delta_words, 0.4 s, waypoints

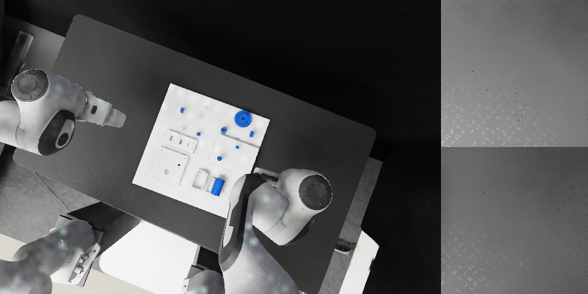R 191 786 -73, 1 100 -2, 95 -2 -31, 43. L -374 768 141, 0 100 -1, 94 -1 -35, 28. Camera 910, 0 100 5, 100 0 0

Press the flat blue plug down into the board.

R left 1 up 13 near 53 tipaway 1 ccw 1 tipleft 1 open 1 L right 0 open 2
